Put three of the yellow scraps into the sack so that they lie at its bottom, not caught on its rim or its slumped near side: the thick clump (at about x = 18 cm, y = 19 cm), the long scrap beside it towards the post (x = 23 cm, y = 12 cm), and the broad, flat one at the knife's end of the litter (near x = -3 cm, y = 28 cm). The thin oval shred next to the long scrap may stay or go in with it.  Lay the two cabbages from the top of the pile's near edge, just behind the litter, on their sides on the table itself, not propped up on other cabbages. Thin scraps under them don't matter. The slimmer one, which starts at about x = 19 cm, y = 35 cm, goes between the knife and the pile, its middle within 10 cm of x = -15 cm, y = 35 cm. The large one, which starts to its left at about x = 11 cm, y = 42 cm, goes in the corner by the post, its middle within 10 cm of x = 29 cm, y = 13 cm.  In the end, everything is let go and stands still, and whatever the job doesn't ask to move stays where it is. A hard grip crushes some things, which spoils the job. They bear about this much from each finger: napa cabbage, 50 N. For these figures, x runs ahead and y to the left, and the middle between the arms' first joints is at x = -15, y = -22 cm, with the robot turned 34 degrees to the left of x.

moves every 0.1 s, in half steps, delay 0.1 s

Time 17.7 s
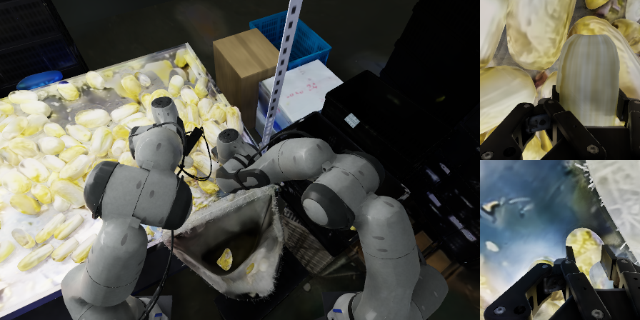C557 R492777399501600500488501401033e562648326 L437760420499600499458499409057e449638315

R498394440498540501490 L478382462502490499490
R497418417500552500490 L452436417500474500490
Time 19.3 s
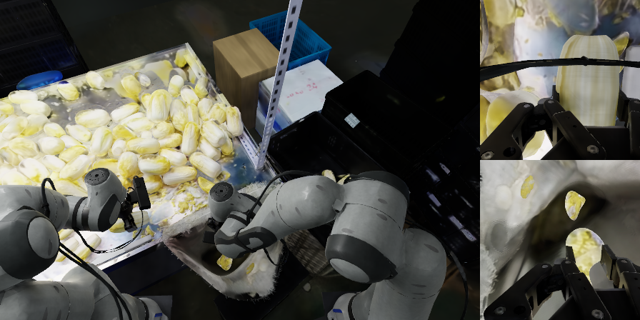C557 R489783342501600499403501525033e557634301 L399773353499600498539499408057e406618283

R494636499504526502490 L498532508
R491632501501518502490 L500514507
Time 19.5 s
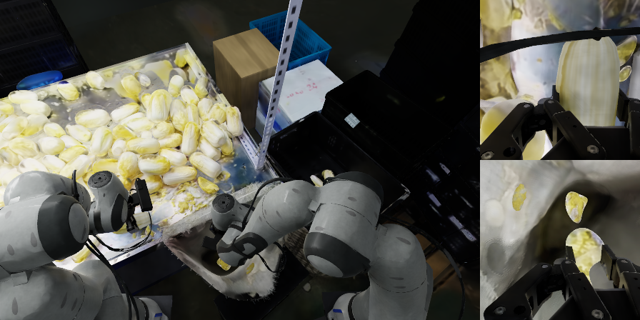C557 R489797341500600501406500534033e549642304 L399777353499600499539499408057e415619290

R492632503501512502490 L500504507e534504516
R492634505501508502490 L499500506
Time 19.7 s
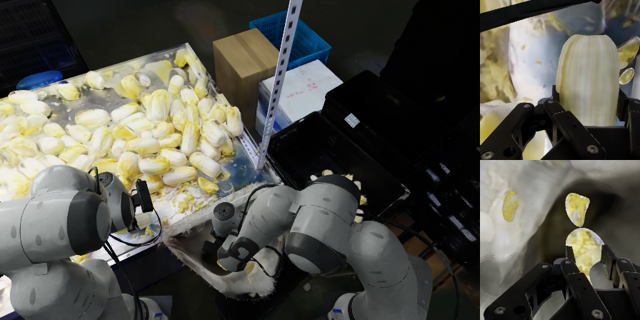C557 R489811342500600501408500539033e542652307 L399778353499600499539499408057e419619292

R490636504502506503490 L499498506
R490634506502506503490 L500498504
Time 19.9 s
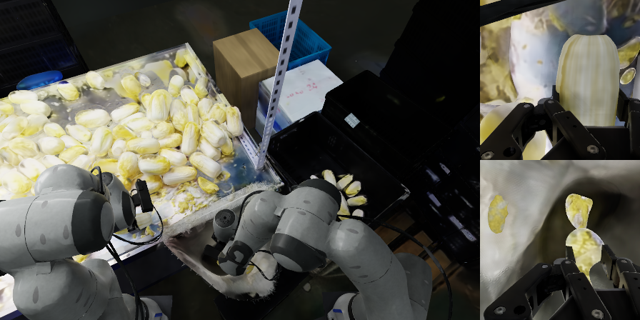C557 R489825342500600501409499541033e536663310 L399778353500600499539499408057e420619292

R489636509 L500498504
R489630512498502501490 L499498506
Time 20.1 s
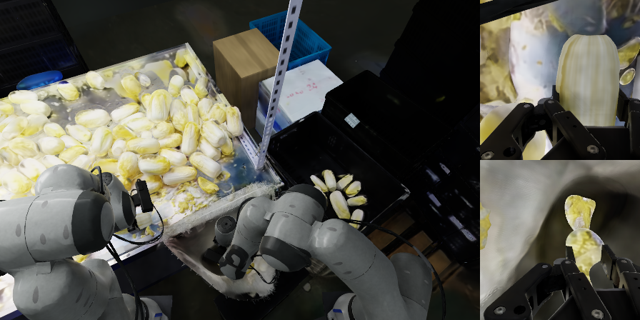C557 R489839342499600502409498542033e532676313 L399778353500600499539499408057e420619292

R488626515 L500498504
R491612515497502502490
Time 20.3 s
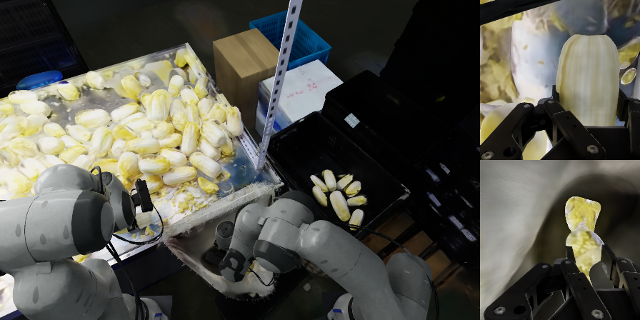C557 R488852343499600502409498542033e531688315 L399777353500600499539499408057e420619292

R491606513495502503490
R489598512495502503490
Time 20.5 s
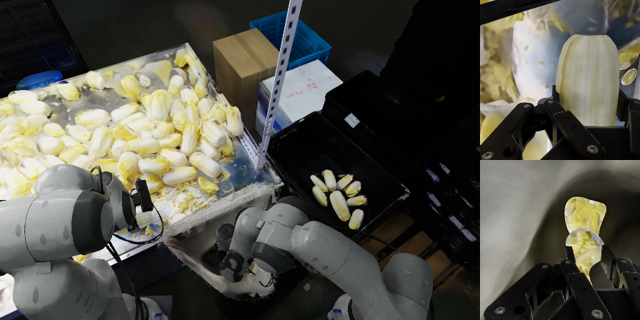C557 R488863344498600501410498543033e531699316 L399777353500600499539500408057e420619292

R491598515
R491578513497500502490
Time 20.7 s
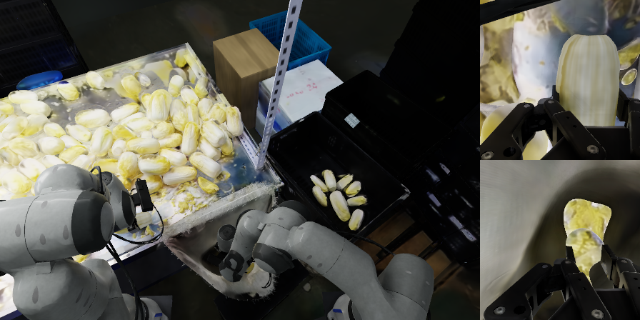C557 R488872346498600499410498544033e533709317 L399777354500600499539500408057e420619292

R491556508
R493522504
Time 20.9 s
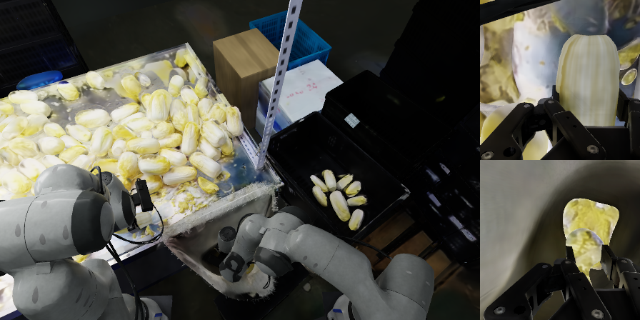C557 R487879347497600499410498544033e534716317 L399777354500600500539500408057e420619292

R497504502
hold
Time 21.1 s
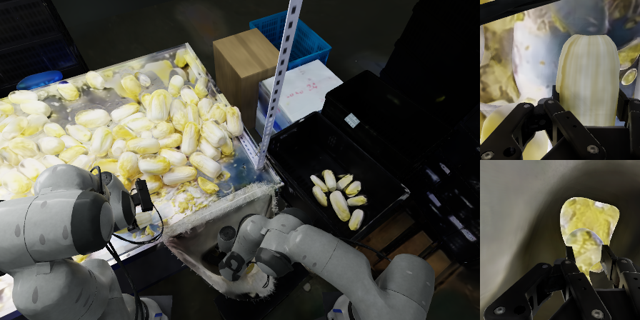C557 R487879347497600498410498544033e535718317 L399777354500600500539500408057e420619292

hold
hold
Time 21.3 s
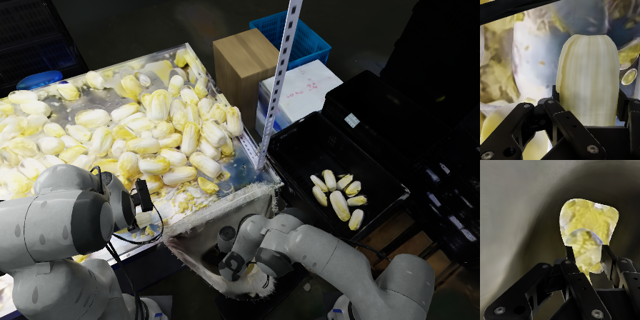C557 R487879347497600498410498544033e535718317 L399777353500600500539500408057e420619292

hold
R500498500498502501533 L500500500500500500514
R500498500498502501532 L500498500500500500514
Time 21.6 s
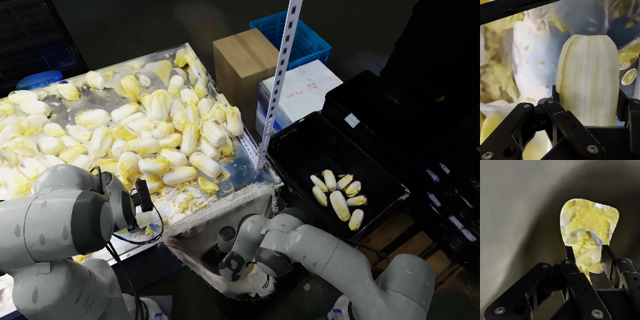C557 R487879347497600498410498544033e535717318 L399777353500600500539500408057e420619292

R500470496501496502533 L500468500500500500514
R498444489503494501524 L502440499502500499509
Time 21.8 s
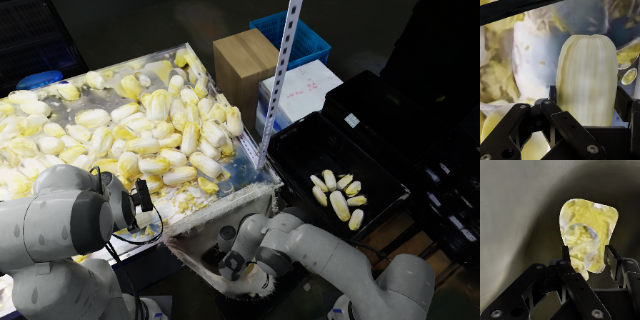C557 R487878347496600498410498543051e534715318 L400777354500600499539500408070e416619290

R498410482504492502515 L496390498e307504309
R500400481503490501505 L483346499e327522266
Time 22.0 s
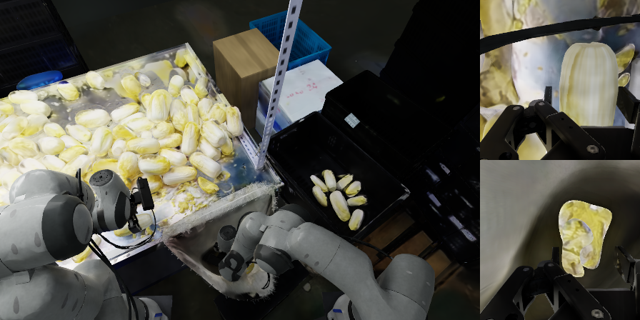C557 R486869345496600499409496540066e533707318 L402773353504600498538496408071e404619281

R504398483503490501500 L477322531504504510500e380530297
R504398483503490501500 L472320557504508514500e436528363
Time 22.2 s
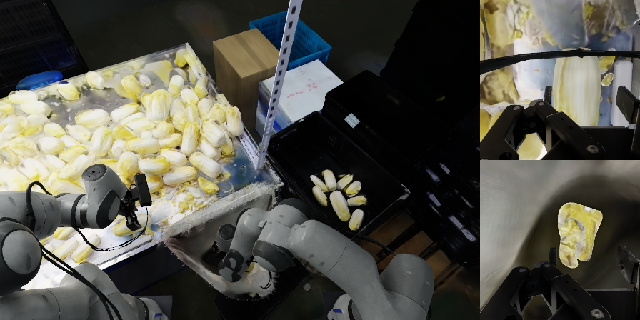C557 R486859343495600500407496537066e532696317 L402757356504600501536499407071e392621263

R500386486500488500500 L498396591498524508500
R501376487499484498500 L536480617495542503500
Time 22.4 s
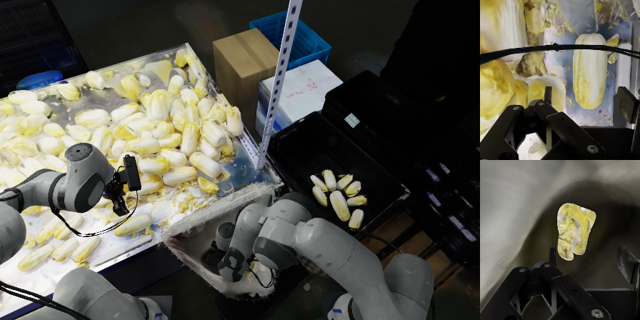C557 R485848342495600500406495532066e532685316 L400742363501600501529501404071e389622259

R499366491498482497500 L530506642498542504500
R498366489497482495500 L522494640498540501500
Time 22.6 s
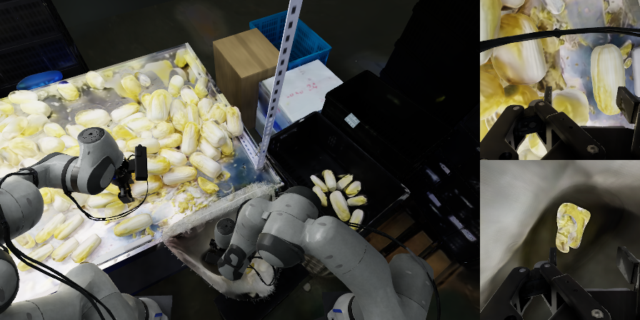C557 R485834341495600499403496526066e535672314 L404742378499600501513501401071e396620273

R499368491497482495500 L513500619498536497500
R499424498498490497500 L512502582499522498500
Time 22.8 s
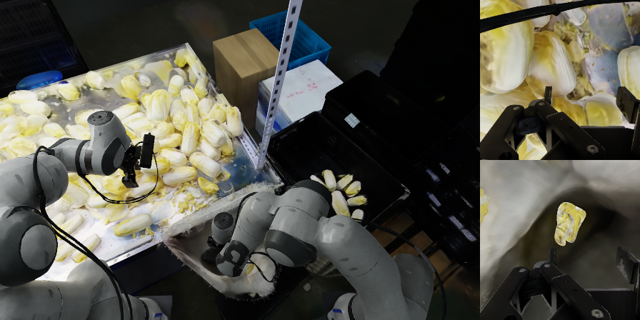C557 R484820340497600498402498519066e539661312 L405742390500600500499500400071e409619285

R501422502498488497500 L517500584500522500500e665526583
R500464500498492497500 L512502556499518498500
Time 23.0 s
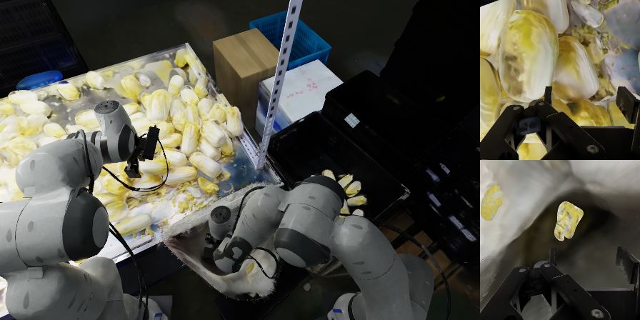C557 R484814340498600498401499515066e542655310 L407742398499600501492501400071e424620294

R498416501498488497500 L512506575499524498500
R501390502498480497500 L525508588499532498500
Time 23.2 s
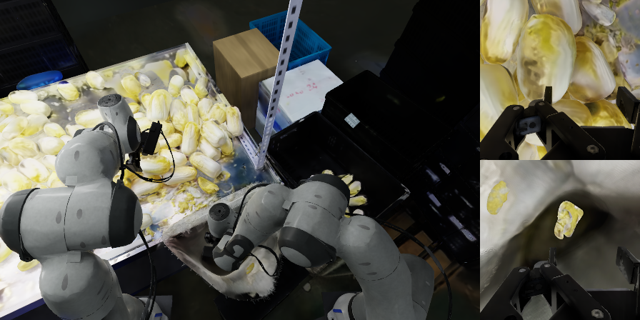C557 R484807340499600497401500511066e545650309 L408742404499600501484501401071e433624300

R503364508499472498500 L513524570498520497500
R506358513500468500500 L509540532496504500500
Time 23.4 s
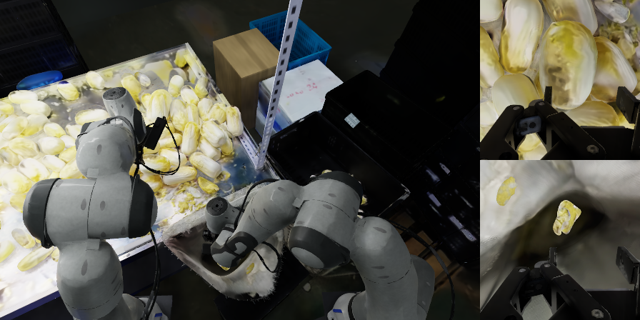C557 R484792341500600497400500500066e551642306 L409744413499600500475500403071e438628306

R502374529503462505500 L507524503
R500384542506456506500 L503506501
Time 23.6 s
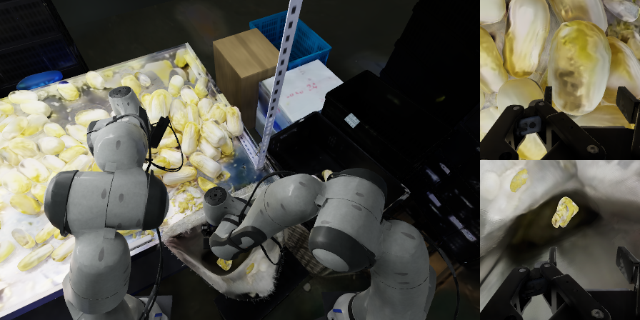C557 R483779343499600498401498486066e559634303 L410747414499600500476500403071e440630309

R491398572509450506500
R481412590509446506500 L504502500
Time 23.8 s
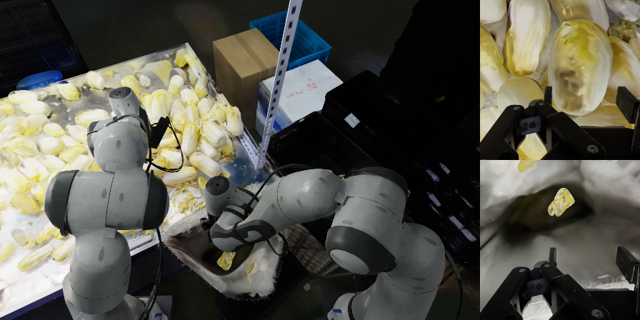C557 R483767350496600501405497468066e564630302 L410747414499600500476500403071e440630309

R470440613510446508500
R468458622510448505500
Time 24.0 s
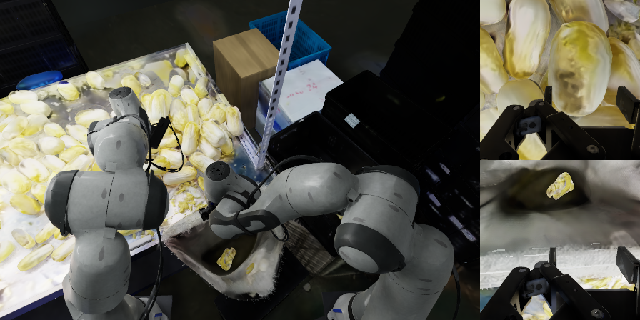C557 R480759361493600503414496449066e566630304 L410747414499600500476500403071e440630309

R461480626510448505500
R459492627510448505500
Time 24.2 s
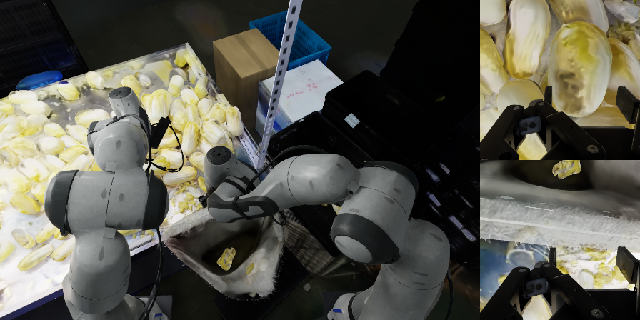C557 R477756374490599506426497433066e565633309 L410747414500600500476500403071e440630310

R463518615509458504500
R470538599508464502500
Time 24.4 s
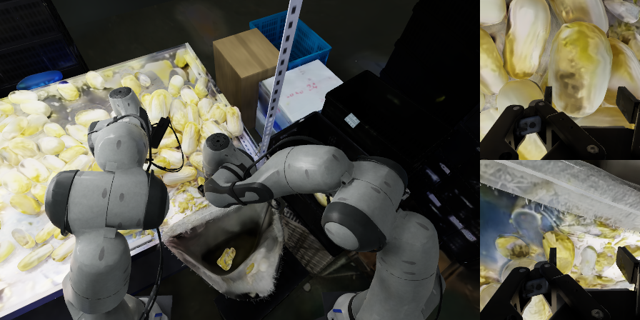C557 R474757387487599508439498421066e563638315 L410747414499600500476500403071e440630310

R476546555506478501500
R488540529503492501500
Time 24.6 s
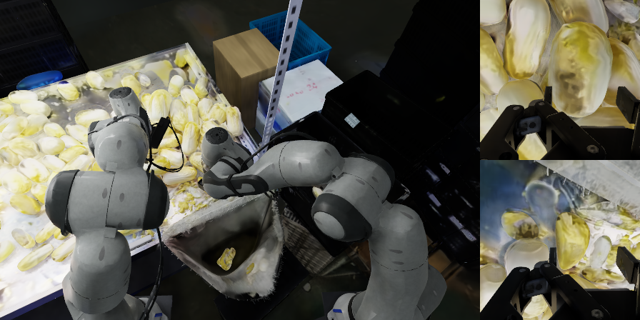C557 R471763394485599508446499416066e561643320 L410747414499600500476500403071e440630310

R498520504
R497504502
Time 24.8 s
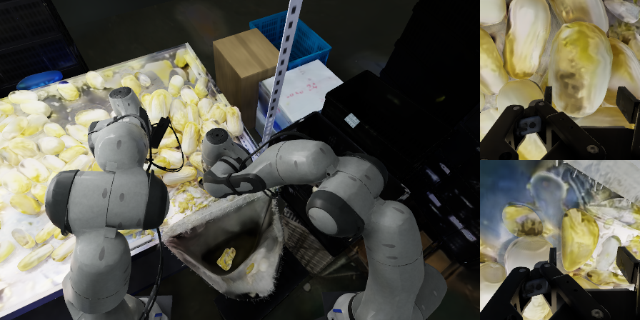C557 R470765393486599508448500415066e561645322 L410747414499600500476500403071e440630310

R499498506
R500500504
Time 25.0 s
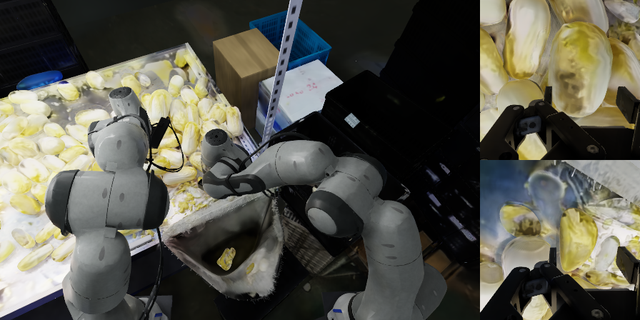C557 R470765394485599509447500415066e560645322 L410747414499600500476500403071e440630310

hold
hold
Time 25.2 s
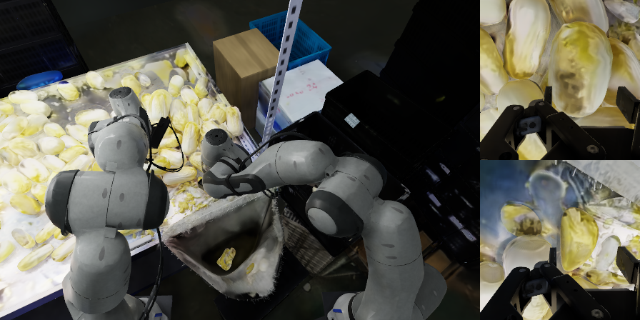C557 R470765394486599509447500415066e560645322 L410747414499600500476500403071e440630310

R501530502500498500500 L500524496500502500517
R502558499500496500500 L499548494500504500517
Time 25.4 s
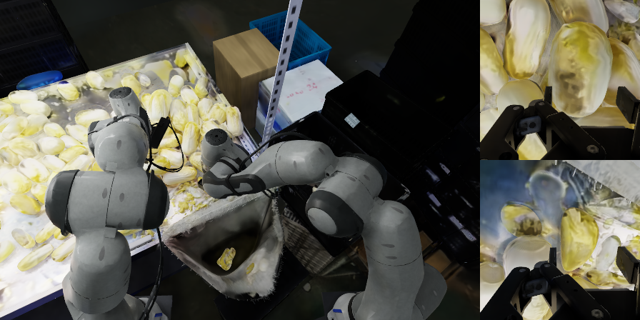C557 R471766394486599509448500415066e560647323 L411748413500600499475499403072e440631310

R500574500 L498570497502502499515
R499564503 L500570500502500499505
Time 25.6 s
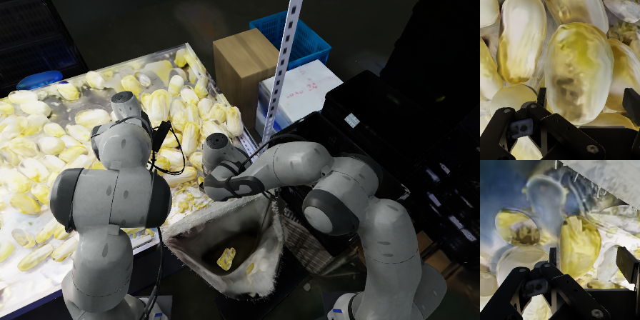C557 R471775393486599508449500414066e559650324 L410756413500600499474499403088e442633313

R497538502 L501556502
R497528502 L499546503
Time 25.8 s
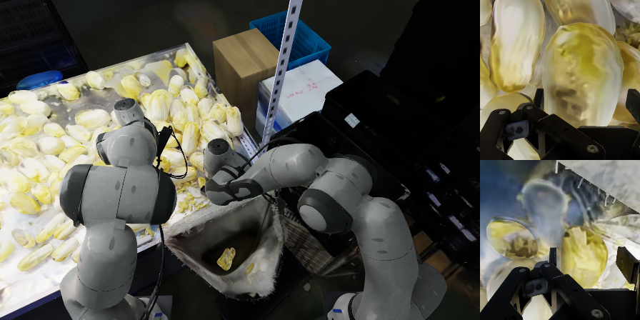C557 R471780393486599508449500414066e557652326 L410762413500600499474499403087e443636316

R498514501 L499532503
R499506503 L499526503
